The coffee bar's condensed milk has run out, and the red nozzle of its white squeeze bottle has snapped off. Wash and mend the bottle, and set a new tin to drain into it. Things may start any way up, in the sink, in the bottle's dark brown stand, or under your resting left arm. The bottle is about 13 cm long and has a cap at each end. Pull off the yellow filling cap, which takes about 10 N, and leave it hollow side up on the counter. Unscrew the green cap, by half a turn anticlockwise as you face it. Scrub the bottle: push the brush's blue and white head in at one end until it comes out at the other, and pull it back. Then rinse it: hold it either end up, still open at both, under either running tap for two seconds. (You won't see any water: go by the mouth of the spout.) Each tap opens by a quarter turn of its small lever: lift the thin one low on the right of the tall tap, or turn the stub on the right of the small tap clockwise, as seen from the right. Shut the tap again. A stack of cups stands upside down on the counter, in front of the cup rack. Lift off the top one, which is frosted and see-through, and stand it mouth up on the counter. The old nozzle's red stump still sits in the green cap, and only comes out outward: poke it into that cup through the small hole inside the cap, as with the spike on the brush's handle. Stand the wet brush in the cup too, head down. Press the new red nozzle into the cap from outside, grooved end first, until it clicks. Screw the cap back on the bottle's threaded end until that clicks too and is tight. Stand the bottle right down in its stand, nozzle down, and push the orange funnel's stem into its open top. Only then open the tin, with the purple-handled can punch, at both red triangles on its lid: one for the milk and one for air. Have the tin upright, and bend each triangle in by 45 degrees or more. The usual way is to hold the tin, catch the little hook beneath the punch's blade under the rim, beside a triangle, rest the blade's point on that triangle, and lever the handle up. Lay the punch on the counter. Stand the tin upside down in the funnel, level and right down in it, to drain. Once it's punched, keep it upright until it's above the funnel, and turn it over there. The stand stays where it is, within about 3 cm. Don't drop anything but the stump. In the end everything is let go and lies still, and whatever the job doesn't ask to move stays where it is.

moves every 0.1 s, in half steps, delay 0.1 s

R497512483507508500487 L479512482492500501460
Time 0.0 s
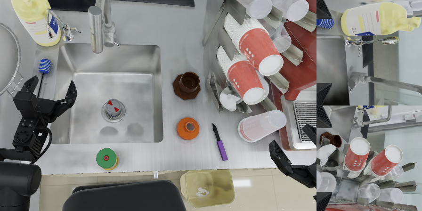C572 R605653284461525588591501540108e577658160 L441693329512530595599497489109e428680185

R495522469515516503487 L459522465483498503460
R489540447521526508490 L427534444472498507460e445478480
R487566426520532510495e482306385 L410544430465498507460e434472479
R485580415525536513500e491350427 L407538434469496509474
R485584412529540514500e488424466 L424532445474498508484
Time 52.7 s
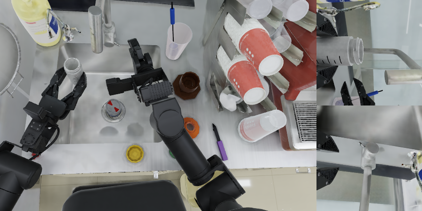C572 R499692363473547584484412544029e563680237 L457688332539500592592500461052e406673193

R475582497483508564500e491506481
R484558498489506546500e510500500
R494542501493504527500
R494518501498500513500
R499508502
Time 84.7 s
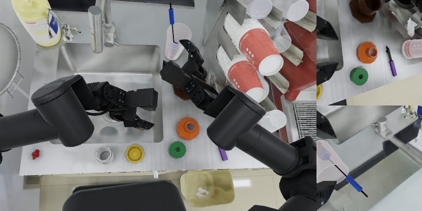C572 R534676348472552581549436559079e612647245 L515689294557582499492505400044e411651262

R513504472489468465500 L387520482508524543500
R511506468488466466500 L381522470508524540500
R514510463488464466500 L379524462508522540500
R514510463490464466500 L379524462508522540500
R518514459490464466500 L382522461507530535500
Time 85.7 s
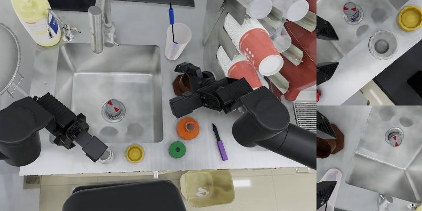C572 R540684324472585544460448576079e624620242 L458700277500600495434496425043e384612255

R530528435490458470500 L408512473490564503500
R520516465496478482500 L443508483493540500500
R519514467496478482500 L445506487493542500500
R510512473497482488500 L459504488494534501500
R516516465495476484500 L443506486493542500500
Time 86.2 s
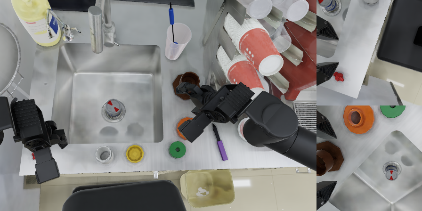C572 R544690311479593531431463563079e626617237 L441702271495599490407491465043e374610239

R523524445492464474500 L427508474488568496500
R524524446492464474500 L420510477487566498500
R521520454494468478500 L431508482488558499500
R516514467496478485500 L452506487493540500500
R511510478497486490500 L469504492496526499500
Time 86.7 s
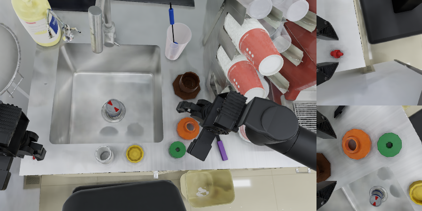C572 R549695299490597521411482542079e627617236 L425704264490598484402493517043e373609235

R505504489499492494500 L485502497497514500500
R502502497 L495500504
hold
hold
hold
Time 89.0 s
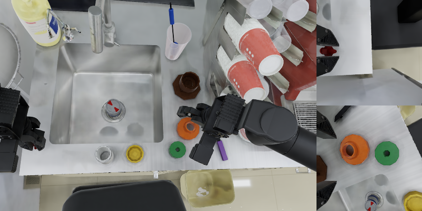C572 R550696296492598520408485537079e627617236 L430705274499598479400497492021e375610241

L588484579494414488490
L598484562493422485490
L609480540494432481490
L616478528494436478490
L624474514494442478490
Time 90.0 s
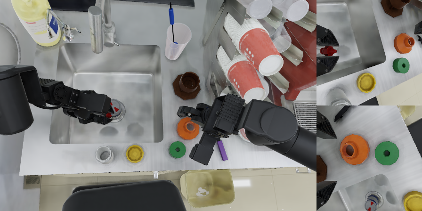C572 R550696296492598520408485537079e627617236 L488693296554584502485512402021e384617254

L621476497497450473490
L616478490500454470490
L600490474500460466490
L593494461504464461490e525612469
L577506442506468458490e512620437
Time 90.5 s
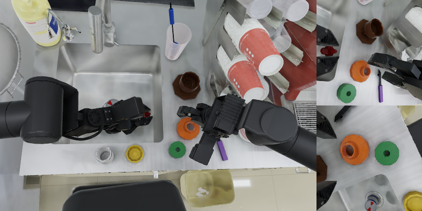C572 R550696296492598520408485537079e627617236 L517687296568566531532511406021e395635259

L572510429509472454490
L558522414510476453490
L554528406512478449490
L546540410509482457490
L542550419507486463490
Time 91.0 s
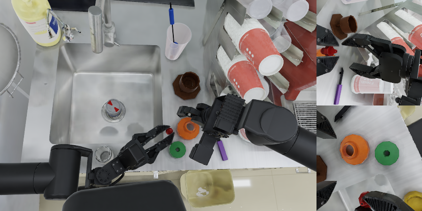C572 R550696296492598520408485537079e627617236 L533687282578526557558504419021e399662239

L537554450504492474490
L532568466499498484490
L524556488501500491490e536532467
L520554493501502496490e532526474
L512538501
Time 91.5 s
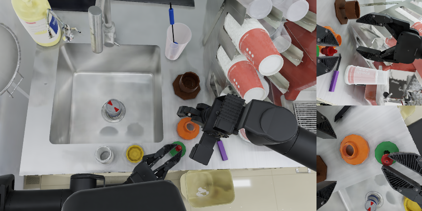C572 R550696296492598520408485537079e627617236 L542700272579508561562496421021e408674227

L509524501500500497490
L506510499
L500504500
hold
hold
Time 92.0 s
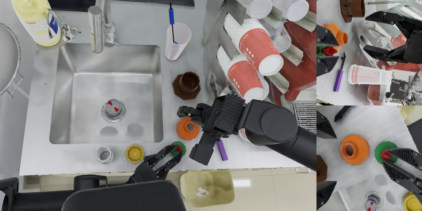C572 R550696296492598520408485537079e627617236 L543704272579508561562495421021e411676225

L502502501501500506490
L503504502502500511490
L502506504501500508490
L500510503
L500518500
L501518498
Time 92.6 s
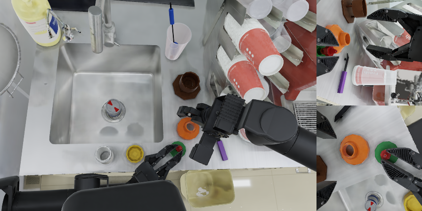C572 R550696296492598520408485537079e627617236 L543706273578511561562499422021e412676226

L502518497
L501518498
L501518498499500504490
L501522498498500506490
L500526497495500506490
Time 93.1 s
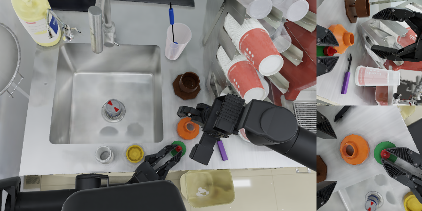C572 R550696296492598520408485537079e627617236 L544709273578511561562499422020e413676226

L500524497495500506490
L500530497495500506490
L497538498494500508490
L495536496496500509490
L500500500500500500490
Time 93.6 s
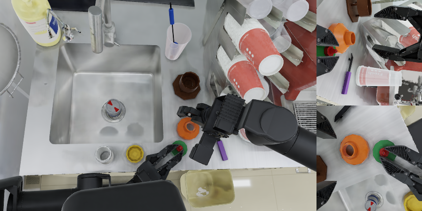C572 R550696296492598520408485537079e627617236 L545710274578513561562498422020e414677226

hold
L498504499
L498504499
L498502499
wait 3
L494478501505500496540
L488452499510500490540
L475412497520498483540
L463390493528498478537
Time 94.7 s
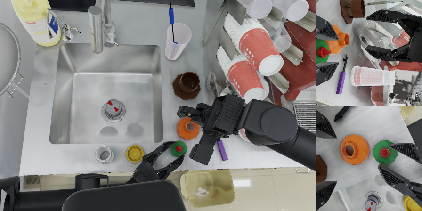C572 R550696296492598520408485537079e627617236 L543703273578506562562500422050e411676225

L437404478540490482524
L415424468549482487514e463488456
L403450449553478492505e464490447
L394458452555472493500
L390474464535472489500
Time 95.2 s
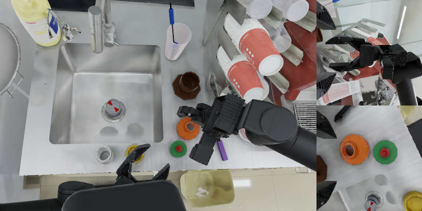C572 R550696296492598520408485537079e627617236 L522681265567467566574523437080e402672218

L386484476516472482500
L380500492487472473500
L376514504466474465500
R489512457491492496500 L390534504461474472500e484486441
R479524413481482491500 L407552499460476481500e486486435
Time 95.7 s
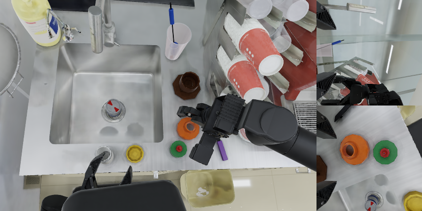C572 R550696296492598520408485537079e627617236 L494679263541457580590507457080e396668210

R473528401481478491500 L440572491466480500500
R476526411483482493500 L475584484473488517500
R483520435486486495500 L489568487481492516500
R489514455490490497500 L494548488486496512500e505498462
R495506476496496499500 L498522496494498505500e505498469
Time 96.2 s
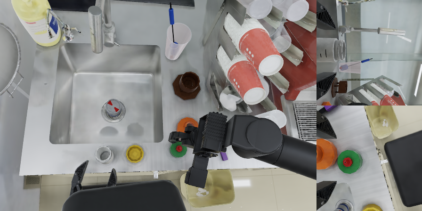C572 R545702276498600505403497523079e625620239 L481697261528482594596499471080e394666200

R497502490 L497506498
hold
hold
hold
R500522497 L502508511489498502500
R498542496 L502520521478498506500
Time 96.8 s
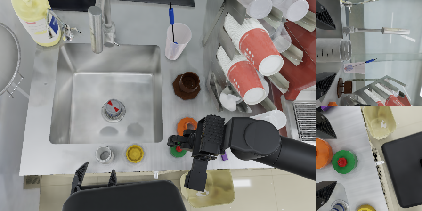C572 R544703274498600504403497522079e625621239 L480699261527487595596500473080e395666196

R498564493 L506530529481500506500
R499576494 L510538537485500504500
R500562493 L508528533492500501500
R500540493 L506514522
R498520499498500499460 L503508512500500500460
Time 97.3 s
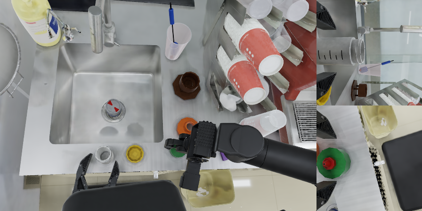C572 R544717274498600504403497522079e623627240 L482707268527501596596500473080e394666198

R498508499498500499460 L502502507503500500460
R500502500500500500460 L500498503503500500460
R501502498500500500460 L499498502500500500460
R501502498500500500460 L499498502500500500460
R501502498500500500460 L500498503500500500460
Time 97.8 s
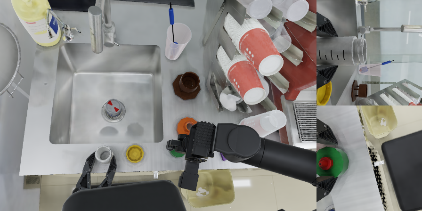C572 R544718273498600503402497522059e623628241 L482708269527500596596500473052e395667198

L502498501500500500460
hold
R501474498 L503480517
R501448498 L505460531502500504490
R486426527511486505490 L522456568507498518490
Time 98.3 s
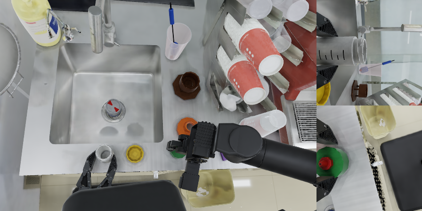C572 R544715272498600502403498522059e623627241 L483706270527501596596501473052e395667199

R473420547522472511490 L541464597510498527490
R457430573533456519490 L547462611512498528490
R448444586541444522490 L547466611512498531490
R449450594543442522490 L543466603515502538490e534526542
R444450593542442523490 L537468599517506542490e527518544
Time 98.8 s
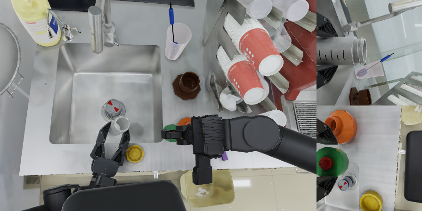C572 R535700285482596520402484488059e624621241 L492701291526502597593526475052e398670207

R451456581542454528490 L524472589522512548490
R456464567539464531490 L519472583524518555490
R469478542537476534490 L509478573524526565490
R472484532533486539490 L503480564525532570490
R479496512528492543490 L496482554526530563490
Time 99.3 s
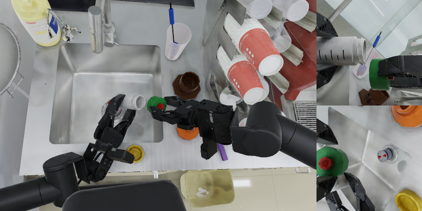C572 R521689305445572541423473442059e626619239 L499696313540501592564571471052e399669222

R481502506526498546490 L496482546522528555490
R489512502519500541490 L496490532515520541490
R490516500517500535490 L494488525513512527490
R492512501512500524490 L500496510505506514490
R494512498505498516490 L498496506
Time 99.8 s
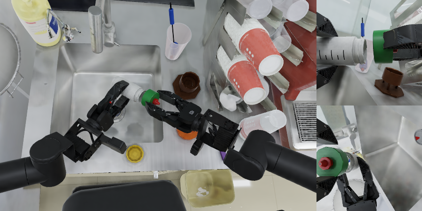C572 R515685309421533552438463430059e627623231 L498694322557509581521595475052e391658234

R496504502504500508490
R499504502e498514493
Re500508493
hold
hold
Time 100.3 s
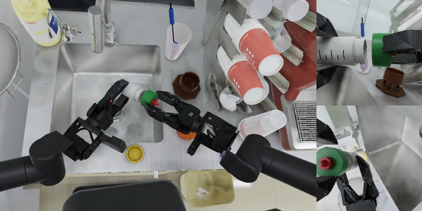C572 R514687309420526553441461429059e626628231 L498694323557510581519595475052e391657235

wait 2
R489504505499498502490
R480510510
R480510517
R481506519
R487504515485506511490
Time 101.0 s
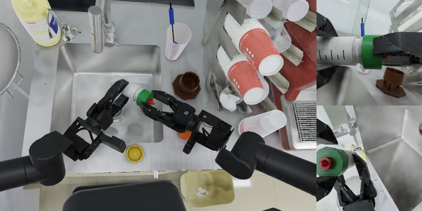C572 R510688311419526552442460429059e625631233 L498694323557510581519595475052e391657235

R489502512469510522490
R494502505445520539490 L504498498
R497502500422528552490
R498500499414530556490
R498500499414530556490
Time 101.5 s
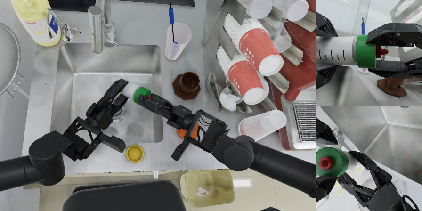C572 R509689313420525554454416470059e623634234 L498694323557510582518595476052e391657235

R498500499416530555490
R498502499416530555490e499516484
R500502500416530555490e499518482
R500502500414532556490
R498502499416530555490
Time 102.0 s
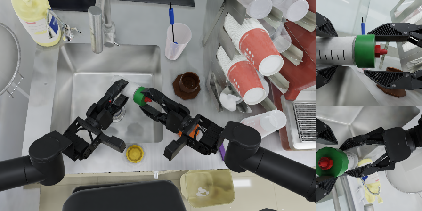C572 R508689313422527556501411545059e623636232 L498694323557510581518595476052e391657235

R498502499416530555490
R500502500416530555490
R498502499416530555490
R498502499414530556490e497516483
R500502497416530558490e496518482
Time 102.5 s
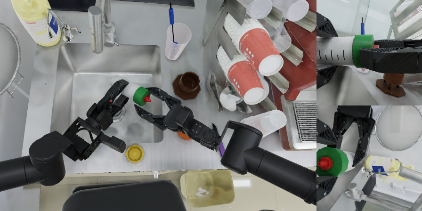C572 R508689313422531555556493583059e623638230 L498694323557510581519595475052e391657235

R500502497421528554490
R498502499426526547490
R497502498440520538490
R497502498453516530490
R498502496457514528490
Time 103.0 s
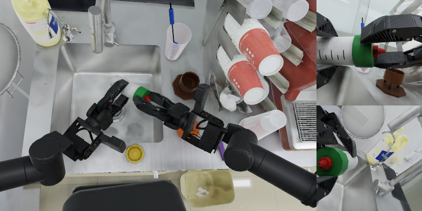C572 R508689313421532553559566547059e622640228 L498694323557510581519595475052e391657235

R498502496457514528490
R498502496457514528490e495516489
R497502498457514528490e494518488
R497502498456516530490
R498502496457514528490
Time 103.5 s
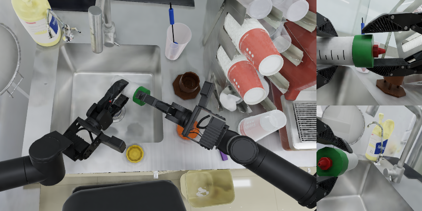C572 R508689313420532551541591507059e622642226 L498694323557510581519595475052e391657235

R500500500500500500490
R500500500500500500490
R500500500487504508490
R500500500495502504490
hold
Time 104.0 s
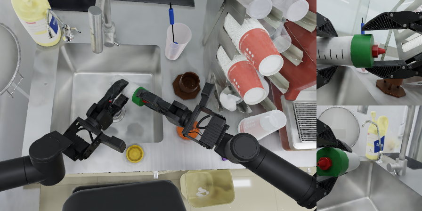C572 R508689313419532550534594494058e621643226 L498694323557510581519595476052e391657235

hold
R500502500492502504490
R500502500486506509490
R500500500500500500490
R500500500500500500490
hold
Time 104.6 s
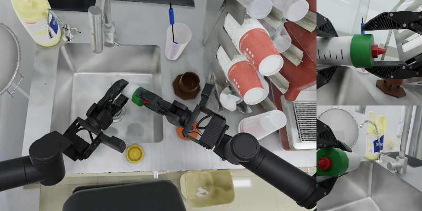C572 R507689312419532550531594491058e621643226 L498694323557510581519595476052e391657235

hold
hold
hold
R500500500500500500540
R500500500500500500540
